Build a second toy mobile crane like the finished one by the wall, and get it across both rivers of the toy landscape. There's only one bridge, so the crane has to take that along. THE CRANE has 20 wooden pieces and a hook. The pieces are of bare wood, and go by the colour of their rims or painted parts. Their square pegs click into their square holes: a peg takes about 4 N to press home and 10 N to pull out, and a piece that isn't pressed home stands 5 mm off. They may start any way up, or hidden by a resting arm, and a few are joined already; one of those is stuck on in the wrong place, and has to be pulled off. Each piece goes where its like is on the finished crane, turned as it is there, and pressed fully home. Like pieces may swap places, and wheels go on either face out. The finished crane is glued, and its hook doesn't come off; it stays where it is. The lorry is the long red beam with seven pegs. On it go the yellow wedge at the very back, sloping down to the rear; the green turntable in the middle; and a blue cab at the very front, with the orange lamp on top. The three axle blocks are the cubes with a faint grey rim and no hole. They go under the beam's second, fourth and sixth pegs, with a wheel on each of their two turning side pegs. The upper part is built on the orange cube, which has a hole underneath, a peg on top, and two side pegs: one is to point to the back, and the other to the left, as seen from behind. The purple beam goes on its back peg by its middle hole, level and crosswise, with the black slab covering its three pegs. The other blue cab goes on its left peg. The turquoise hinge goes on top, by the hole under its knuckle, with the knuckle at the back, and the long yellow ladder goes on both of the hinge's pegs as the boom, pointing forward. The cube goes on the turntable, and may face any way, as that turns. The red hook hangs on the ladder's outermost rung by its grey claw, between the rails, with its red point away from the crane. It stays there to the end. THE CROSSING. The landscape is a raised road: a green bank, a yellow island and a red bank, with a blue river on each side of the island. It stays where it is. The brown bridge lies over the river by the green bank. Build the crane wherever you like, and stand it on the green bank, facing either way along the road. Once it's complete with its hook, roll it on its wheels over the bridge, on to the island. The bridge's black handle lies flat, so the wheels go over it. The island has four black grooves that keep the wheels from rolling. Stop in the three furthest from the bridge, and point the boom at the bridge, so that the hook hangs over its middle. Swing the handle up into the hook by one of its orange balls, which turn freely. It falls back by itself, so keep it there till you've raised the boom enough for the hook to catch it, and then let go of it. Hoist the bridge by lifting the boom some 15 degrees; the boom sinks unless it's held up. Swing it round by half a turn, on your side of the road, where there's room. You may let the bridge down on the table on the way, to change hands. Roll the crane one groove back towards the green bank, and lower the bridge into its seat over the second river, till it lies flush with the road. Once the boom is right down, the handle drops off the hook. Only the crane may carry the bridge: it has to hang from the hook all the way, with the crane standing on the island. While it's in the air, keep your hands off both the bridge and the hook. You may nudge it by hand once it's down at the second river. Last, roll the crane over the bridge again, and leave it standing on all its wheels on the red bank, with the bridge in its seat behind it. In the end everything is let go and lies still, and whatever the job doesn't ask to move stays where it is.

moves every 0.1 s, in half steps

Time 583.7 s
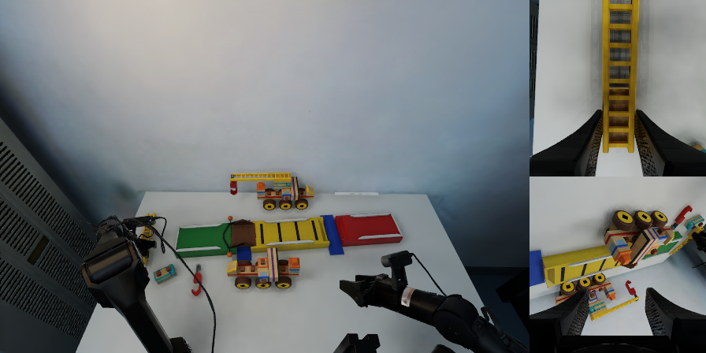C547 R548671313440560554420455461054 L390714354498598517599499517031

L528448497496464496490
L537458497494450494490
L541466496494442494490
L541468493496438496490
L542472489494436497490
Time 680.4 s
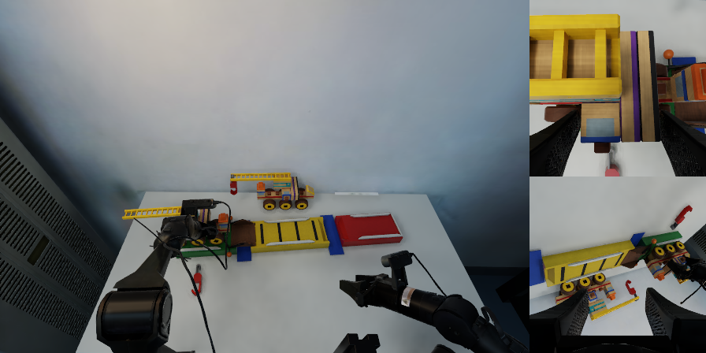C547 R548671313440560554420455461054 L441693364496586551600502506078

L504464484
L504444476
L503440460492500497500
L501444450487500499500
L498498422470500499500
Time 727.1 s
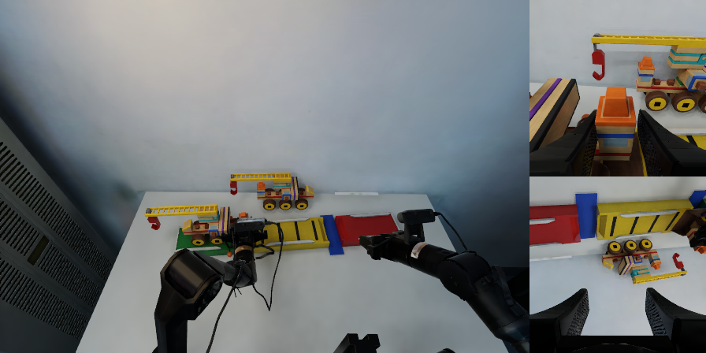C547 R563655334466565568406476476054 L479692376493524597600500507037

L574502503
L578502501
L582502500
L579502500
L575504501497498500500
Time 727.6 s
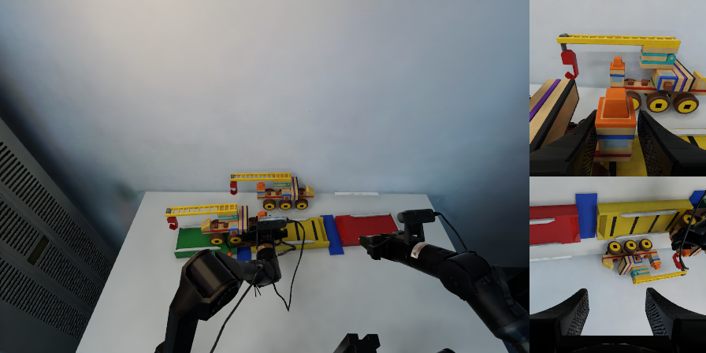C547 R563655334466565568406476476054 L495692378493524597600500507037

L575504501
L576502500
L581500498
L581500498
L578502498
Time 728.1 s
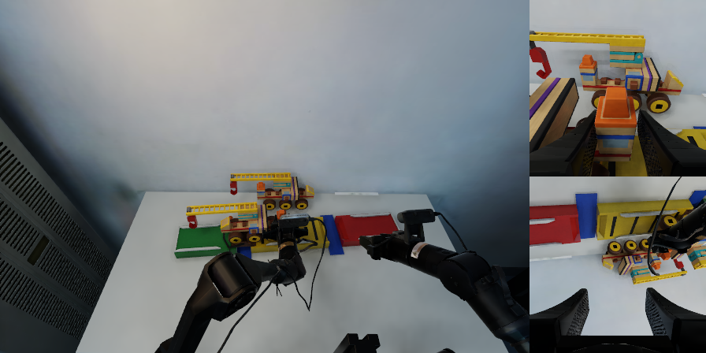C547 R563655334466565568406476476054 L511693379492525596600499508037

L575500498
L575500498
L575500498
L575498498
L575498498
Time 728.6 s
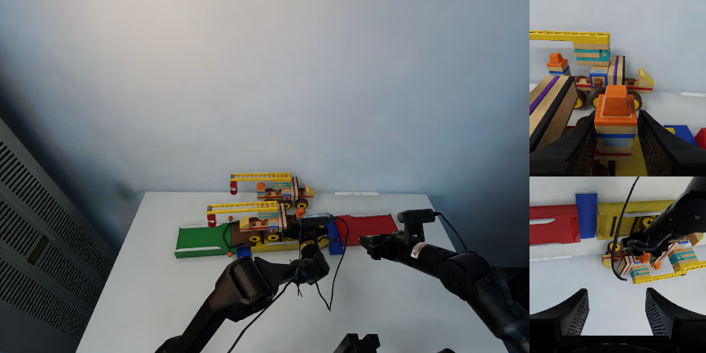C547 R563655334466565568406476476054 L527693380493526596600499508037

L575496498
L571496497
L562496497
L545498494
L537498494
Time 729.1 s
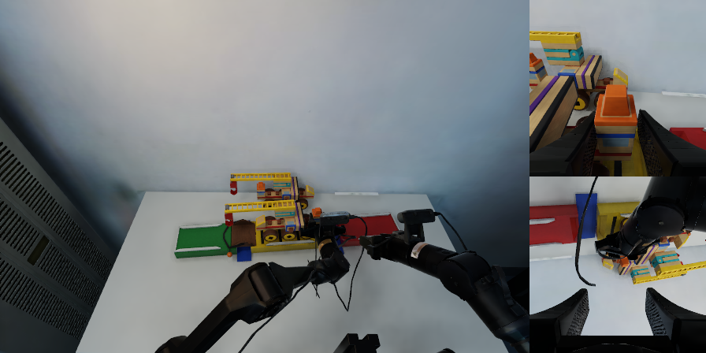C547 R563655334466565568406476476054 L540694381493526596600500508037

L531496494
L530496496
L520498494
L518498493
L516496493
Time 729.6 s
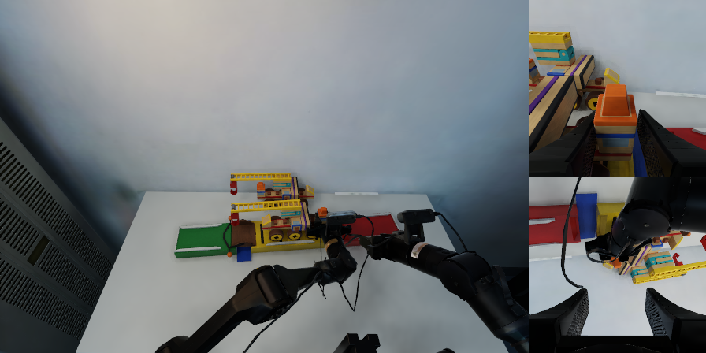C547 R563655334466565568406476476054 L545694382492526596600500508037

L518496493
L514498491
L516496493
L516496493
L516496493
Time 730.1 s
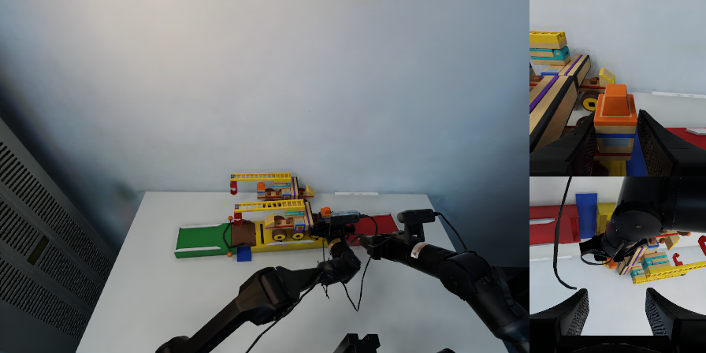C547 R563655334466565568406476476054 L548694382492526596600500508037

L511496491
L507496493
L504498493
L503498492
L503498492
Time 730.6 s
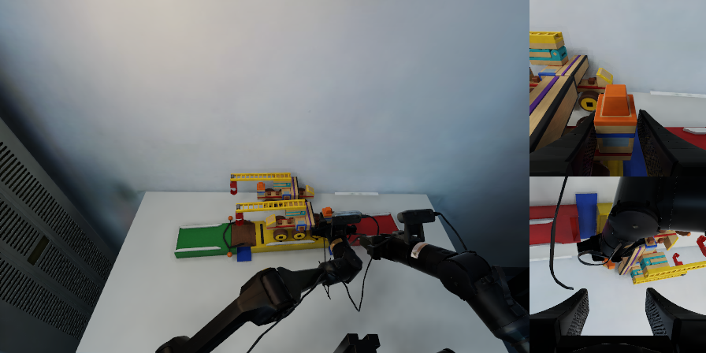C547 R563655334466565568406476476054 L548694382492526596600501508037

L503496492
L503496492
L503498492
L503496492
L503496492
L503498492
L503496492
L503496492
L503496492
L503496492
L503498492
L503498494
L501496496
L503496497
L501496499
L503496497
L503496497
L503496497
L501498499
L501498499
L501498499
L500498497
L500496497
L497498497500502500505
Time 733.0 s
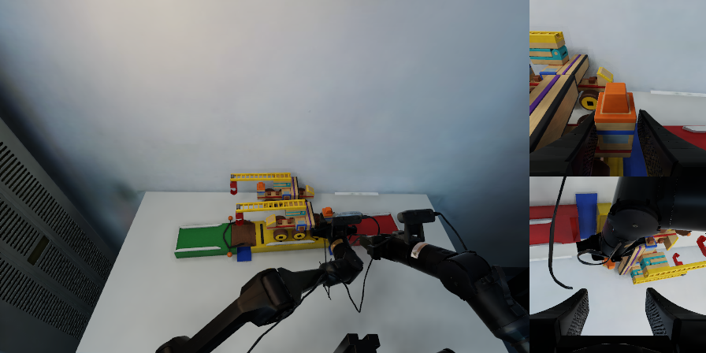C547 R563655334466565568406476476054 L548694381492526596600501508038

L496498496500502500505
L499494487
L500490480
L503476463501504499500
L503466452501506496500
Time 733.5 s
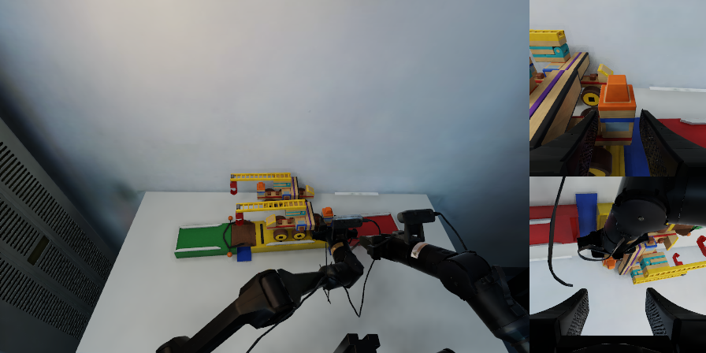C547 R563655334466565568406476476054 L549693377493527596600502507041

L500436455503518492500
L497410463503530489500
L490386470500550486500
L486374472497564483500
L466392455491570486500
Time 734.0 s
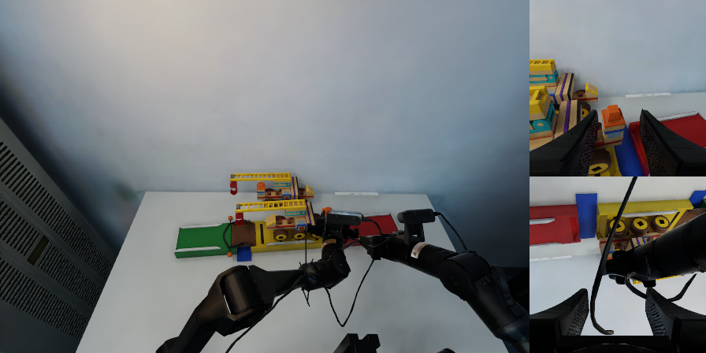C547 R563655334466565568406476476054 L547673369522527594597493479041

L449414432486570492500
R497500503504496499500 L435456404482568501500
R494500508508494494500 L426484384479564507500
R486500525521484484482 L419516374476556510500
R476502541532474476482 L418534370475550514500
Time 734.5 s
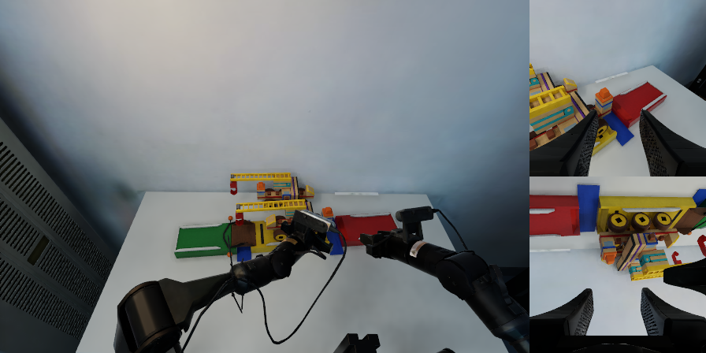C547 R563655336466563570406480473046 L534663351557535574581488443041

R465504552547464465492 L411552386475538517500
R458502557555458456500 L406564398476530521500
R451498552561456453500 L394572442479514521500
R448494550562456452500 L384576478482504524500
R441492543565458452500 L371576507486494523500
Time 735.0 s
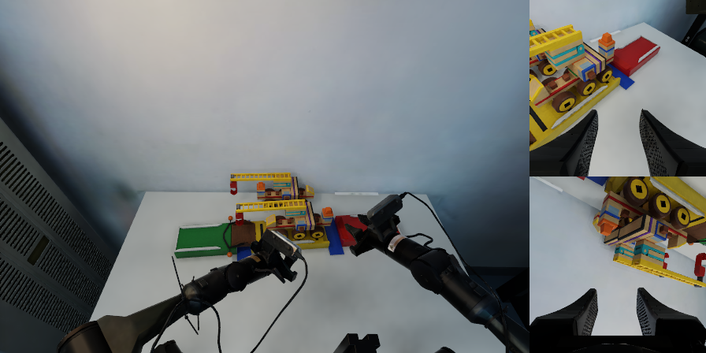C547 R553656348460546580420526446038 L510675336561555557573491432041

R435490540565458452500 L369574519487488518500
R418496545565460452500 L373568520486484511500
R404502554564460450500 L378564517483482506500
R387514560564462450500 L400562521469478492500
R377520564564464453500 L418564526456474482500
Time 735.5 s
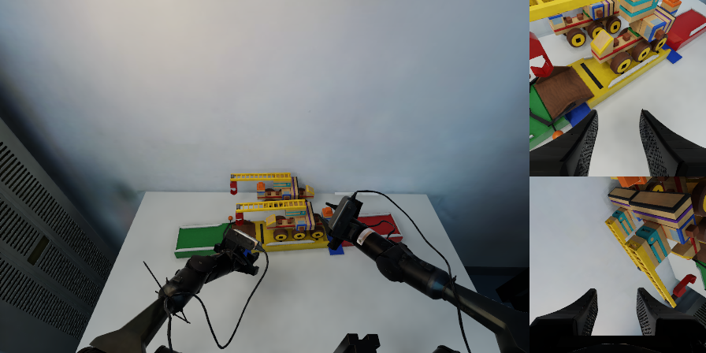C547 R537658359449529581454570446038 L485686342548564560582491444041

R370528557565464457500 L434570530443470469500
R367536546566464459500 L442568533436464459500
R374544527564464462500 L442562530435462452500
R381546514561468464500 L439558524435460449500
R409534503547476476500 L441550517442464451500
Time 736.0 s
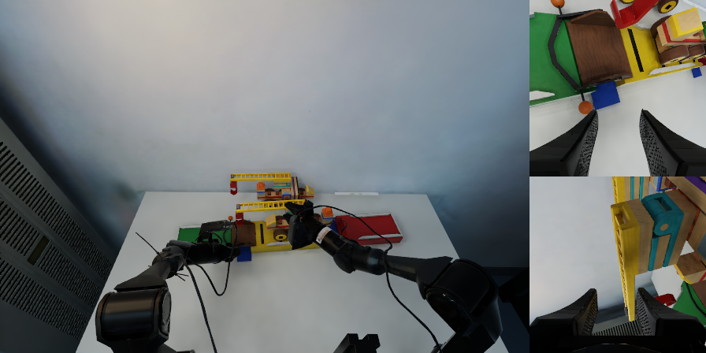C547 R509672369434514574495597477038 L468702351552574543585450484041

R435522497534482486500 L443542511446466452500
R466502494520490494500 L460528503459476462500
R484492496511494500500 L475516497472484472500
R493486496506498503500 L492506494484492482500
R493488496504498504500 L501500493493498487500
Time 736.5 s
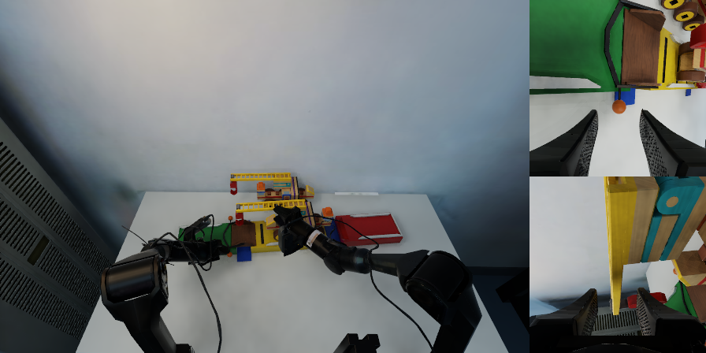C547 R503674369430511571502599487038 L460708353559572535575434510041

R496490496 L504498493496500490500
R496490496 L506496494497500492500
R496490496 L506496494497500494500
R496490496 L506496494497502494500
R496490496 L506496494497500494500
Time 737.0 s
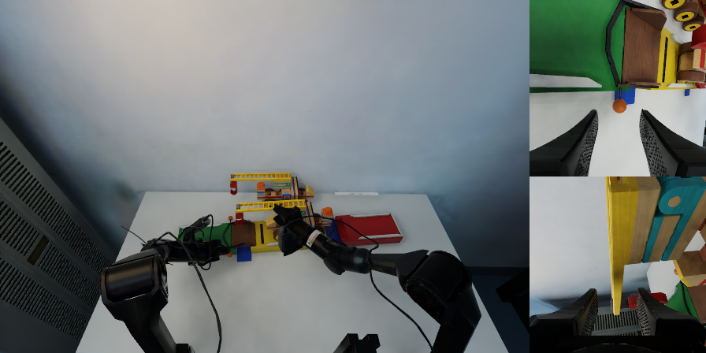C547 R503674369430510571502599488038 L460708352560572535574434511041

R496490496 L506496494499502493500
R496490496 L506496494499502493500
R496490496 L506496494497502494500
R497492497 L506496494497502494500
R497494497 L506498494497500494500
R499494499 L506498494497500494500
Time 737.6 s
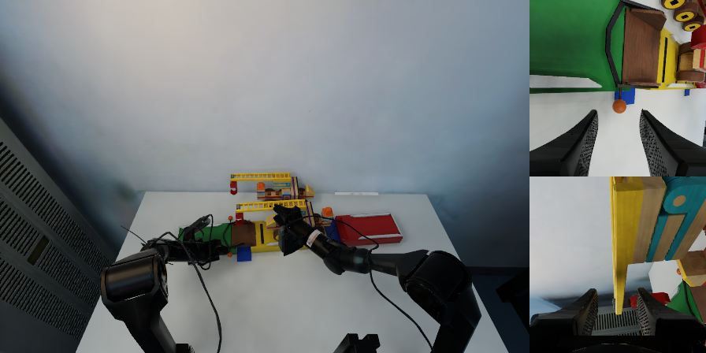C547 R503674369430509571501599489038 L460708352560572535574434510041

L507498493497502494500
L507498493499502493500
L506498494499500493500
L507498493497502494500
L507498493497500494500
L507498493497500494500
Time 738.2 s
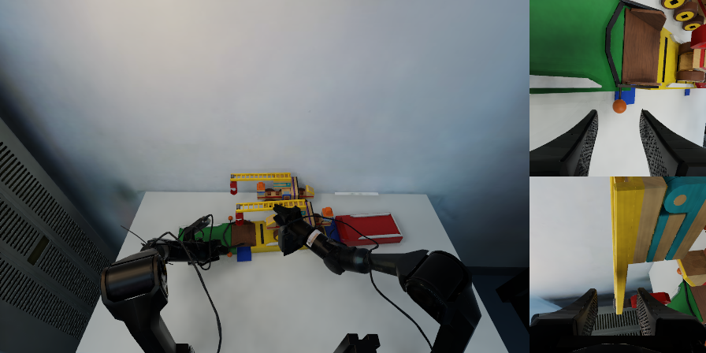C547 R503674369430509571501599488038 L460708352560572535574434510041

L507498493497500494500
L506498494497500494500
L506498494497500494500
L507498493497500494500
L507498493497500494500
L506498494497500494500
R496500504 L510502496497500494500
R493500507 L514506497497500494500
R483502517 L521514501497500494500
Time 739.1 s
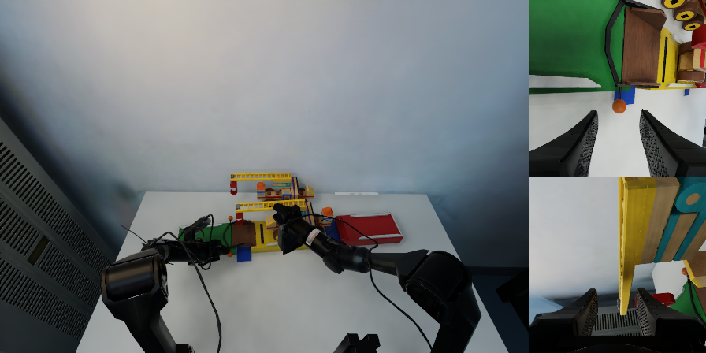C547 R502672370430507571500599490038 L461708353560572535574433510041

R476510524 L527520507499500493500
R482518518 L521516504
R483522517494500497500 L518516504
R484522516494500497500 L518518504
R484520516494500497500 L517518503
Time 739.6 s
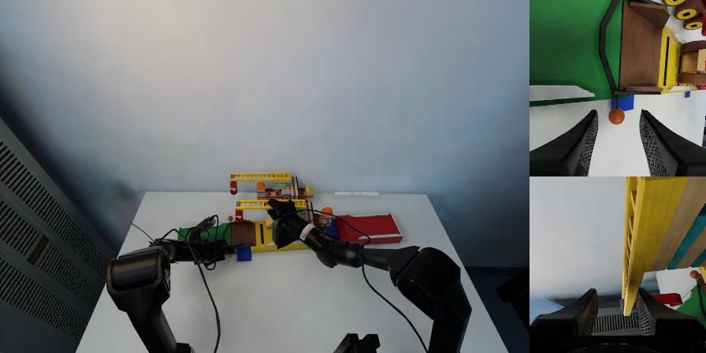C547 R498671373430506571498599490038 L464711355561571535573432510041

R486520514496500496500 L514514500
R487520513496500496500 L513512501
R487520513 L514512500
R489520511 L513512499
R490520510 L510510499
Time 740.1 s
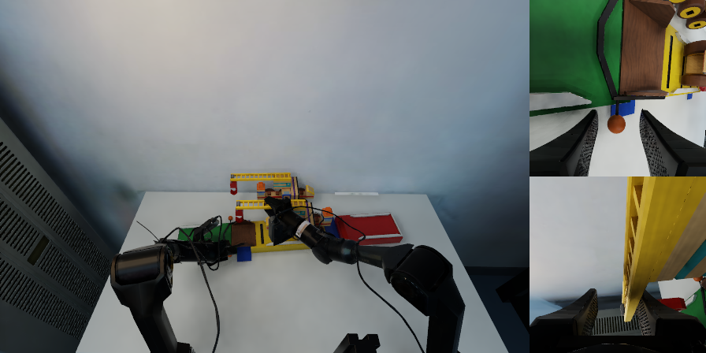C547 R496672376430506571498599490038 L466713355561571535573432510041

R490520510 L507508499
R493520507 L506506497
R496520504 L506502497
R499520501 L504502496
R499520501 L504502496
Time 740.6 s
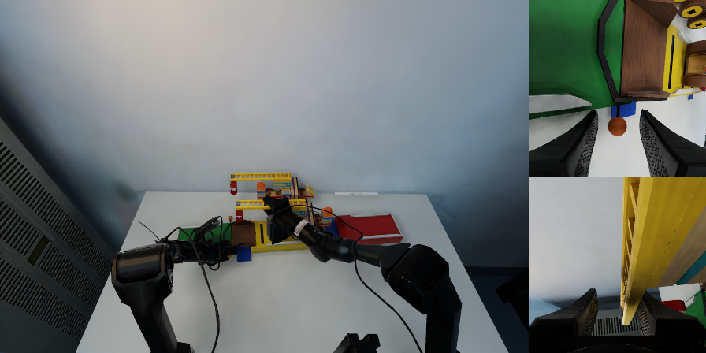C547 R495673377430507571499599489038 L466714356561571535573432510041

R499516499497500497495 L504502496497500497495
R499512499497500497495 L504502496497500497495
R500510500497500497495 L504502496497500497495
R500510500497500497495 L504502496497500497495
R500510500499500499495 L504502496497500497495
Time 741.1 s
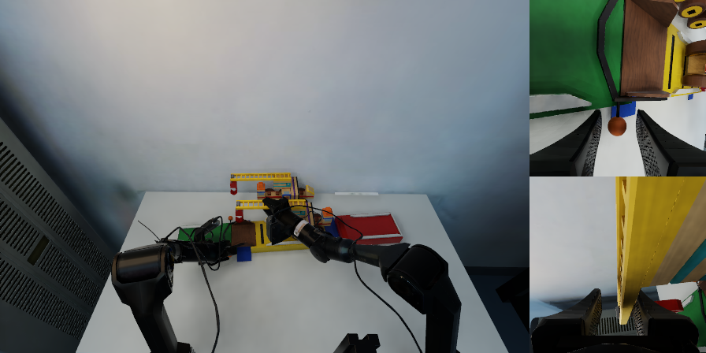C547 R495673377430508571500599489029 L467714356561571535573432510033

R500508500499500499495 L504502496497500497495
R501508501499500499495 L504502496497500497495
R501508501499500499495 L503500497500500497495
R500508500499500499495 L503500497500500497495
R500506500499500499495 L503498497
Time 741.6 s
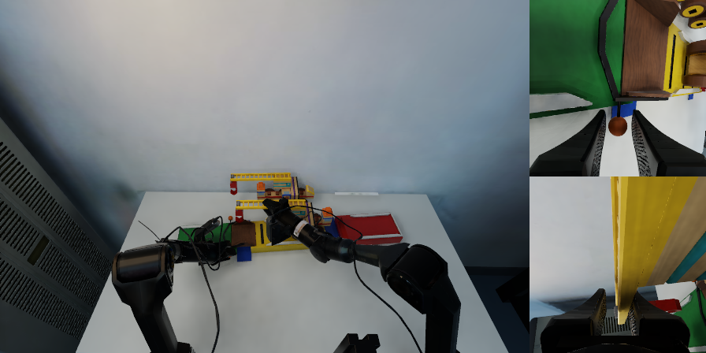C547 R495674377430508570500599488021 L467715356561571534573432511025

R500504500499500499495 L503498497
R500504500500500500495 L503498497
R500502500500500500495 L503498497
R500500500500500500495 L503498497
R500500500500500500495
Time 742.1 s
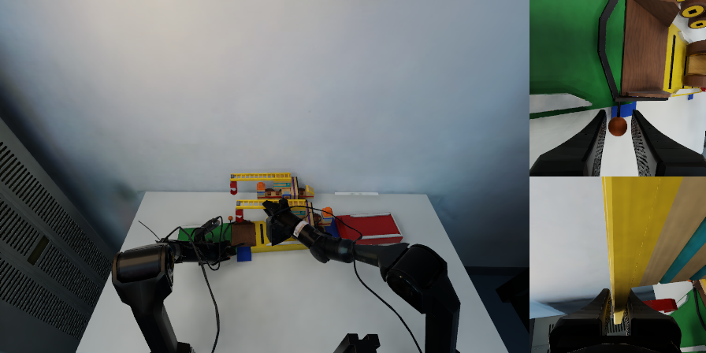C547 R495675377430509570501599488012 L467715356561571534573432511024

R500498500501500501495 L503500497
R500496500501500501495 L503500497
R500496500501500501495 L504500496
R501496501501500501495 L503500497
R501496501501500501509 L503500497
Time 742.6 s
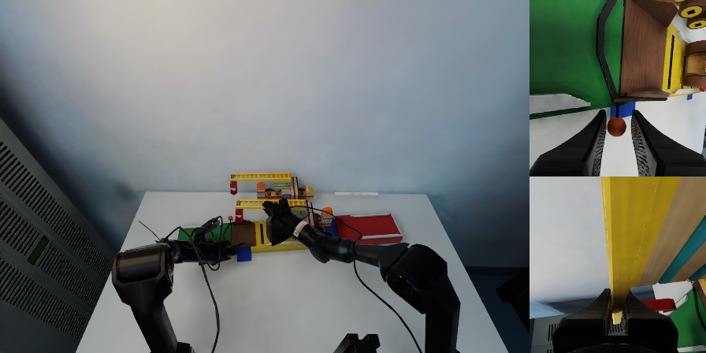C547 R495675377430510570501599488010 L467714356562571535572432510024

L503500497
L503500497
L501500496
hold
L503500497
L503500497
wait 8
L499496499
L497492500
L496482499
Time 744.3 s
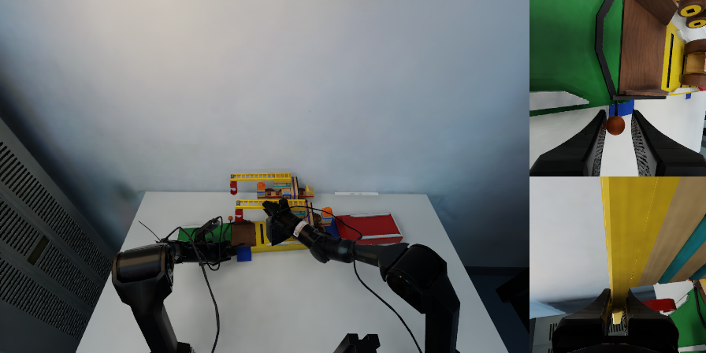C547 R494675377429509570500599488010 L467714355562570534572431511024

L493472499
L493462501
L494456503
L499452507
L503452508
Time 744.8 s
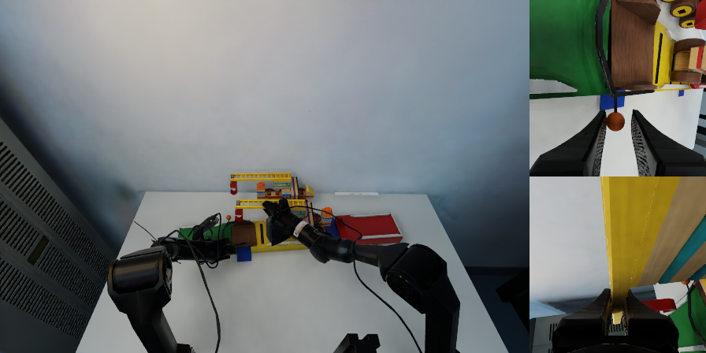C547 R494675377429509570500599488010 L467708354563571533571431512024

L507452510
L513454510
L520456511
L524460510
L527464510
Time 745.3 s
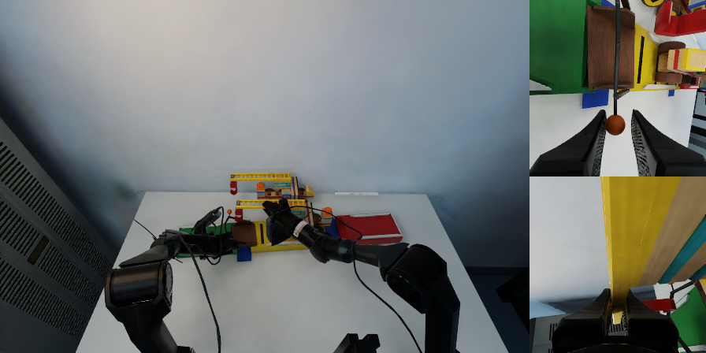C547 R494675377429509570500599488010 L471702355563570533571431513024

L528466508
L524474510504500504500
L518478513506500506500
L511484514506498506500
L507484516507498507500
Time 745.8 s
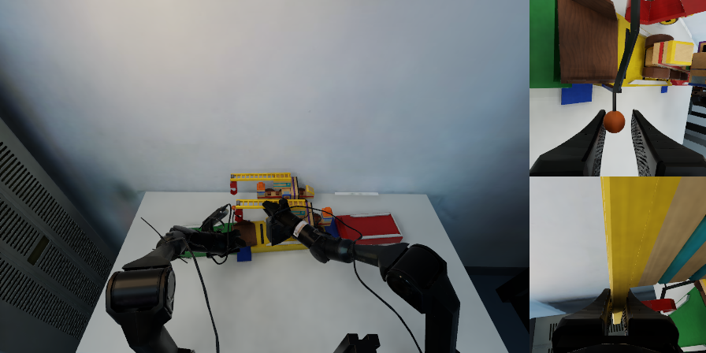C547 R494675377429509570500599488010 L477699354564570531570430513024

L506486517507498507500
L506486517507498507500
L500488517507498504500
L496488516507498504500
L493488516508498506500
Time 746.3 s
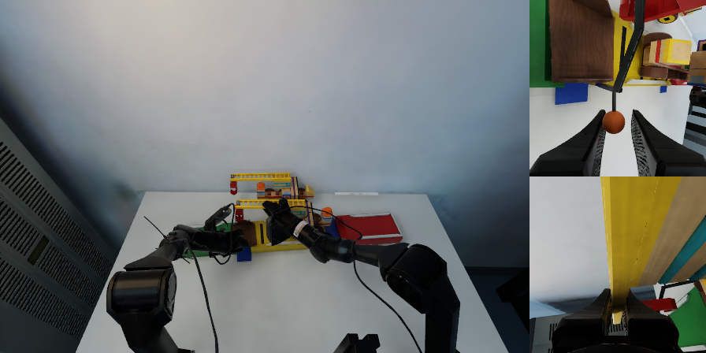C547 R494675377429509570501599488010 L478698354564571531571430513024

L493488516508498506500
L493488516508498506500
L493488516508498506500
L494488517508498506500
L494490514507498504500
L497494508
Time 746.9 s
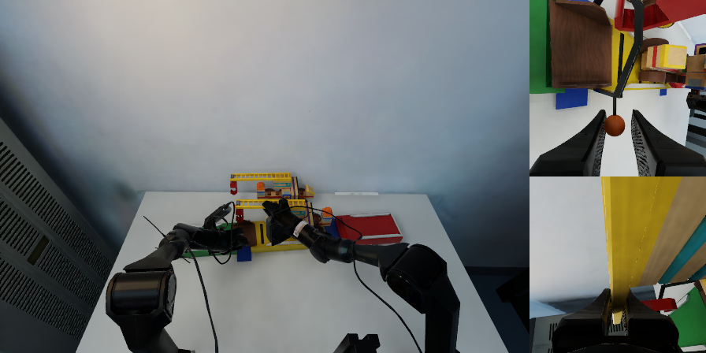C547 R494675377429509570501599488010 L478697355562571533572431511024

L497496506
L497498506
L499498504
L499498504
L499496504
L497496503
L499498504
L497498503
L497498503
L499498504
L499498504
L497498503
L497498503
L499498504
L497498503
L497498503
R500500497 L499498504
R501500496 L500498503
R501500493 L504498504
R503500492 L506498506
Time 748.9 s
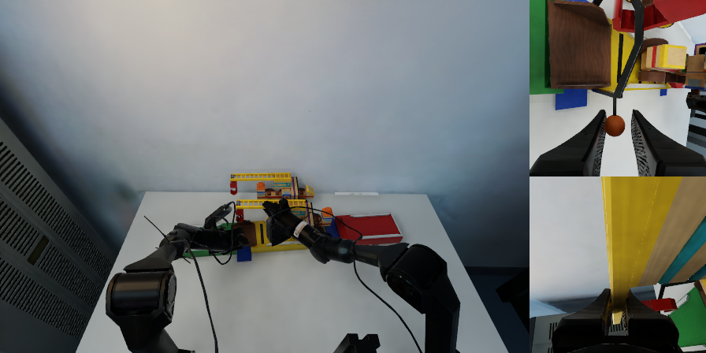C547 R495675376429509570501599488010 L478697356562571534572432511024

R504500490 L506498506
R503502489 L503498506
R503502489 L503496506
R503502492 L500496506
R503502494 L500496506
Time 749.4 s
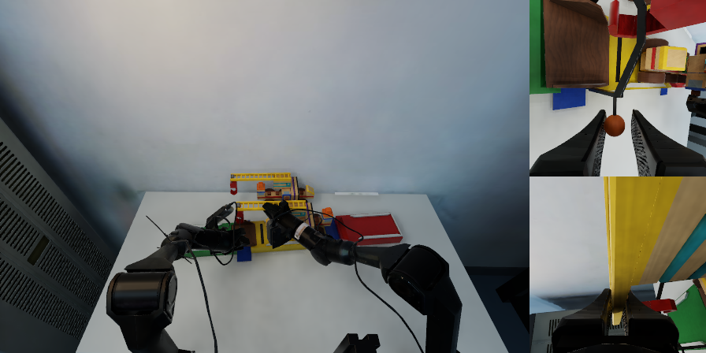C547 R495674375429508570501599490011 L479697355562571533573432510024

R503502497 L499496507
R503502497 L499496507
L499496507
L499496507
L499496507
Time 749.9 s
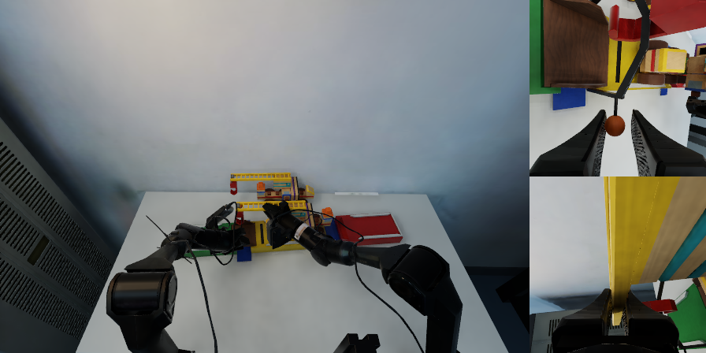C547 R495674374429508570501599490011 L479697356562571534573432510024

L499496504
L500498503
hold
hold
hold
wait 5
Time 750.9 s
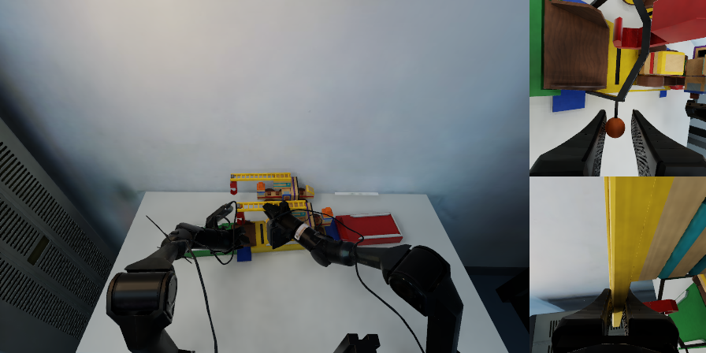C547 R495674374429508570501599489011 L479697356562571534572432511024

R501502501499500499514
R501502501500500500509
hold
R500504500
R500502500
R499500501
R499496501500500503500
R499492501
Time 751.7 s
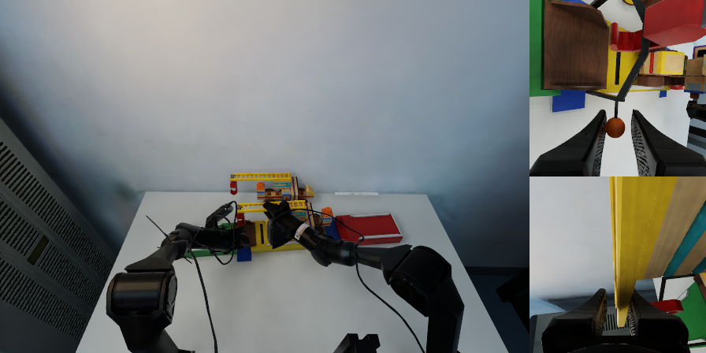C547 R495674374429508570500599488020 L479697356562571535572432511024

R499488501500500506500
R499484501501500507500
R500482503501500510500
R501478501501500510500
R501478501503500511500
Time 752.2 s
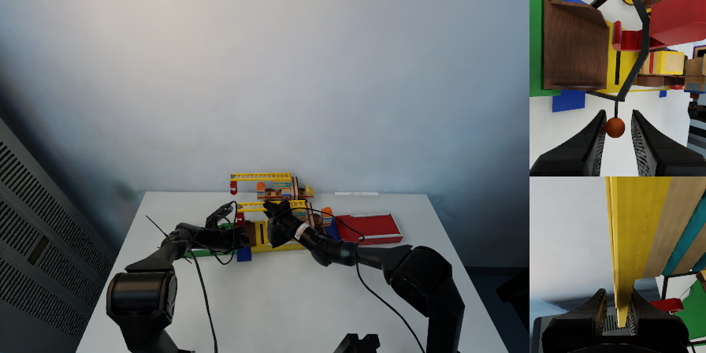C547 R495673374429508570497599486020 L479697356562571535572432511024

R501480501504498510500
R500482503504498507500
R500486503504500504500
R500486503506500503500
R500488503506500503500
R499488501506498503500
R499488501506498503500
R499488501506498503500
R500488503506500503500
R500488503506500503500
R500488503506498503500
R499488501507498501500
R499488501506498503500
R500488503
R500488503
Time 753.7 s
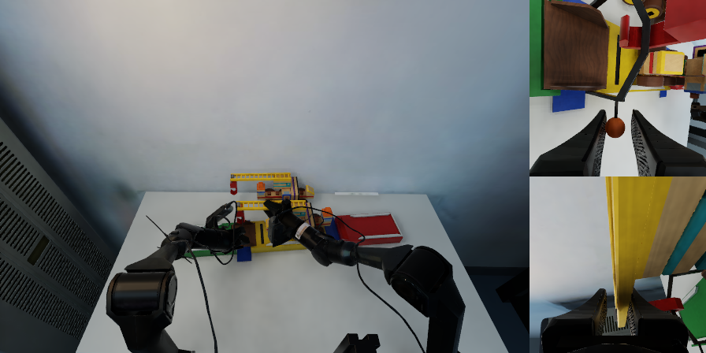C547 R495672374429506570494599485020 L479697356562571535572432511024

R500488503
R500488503507500501500
R500488503507500501500
R499490501
R499492501
R499492501
R499492501
R499492501
R499492501
R499492501
R499492501
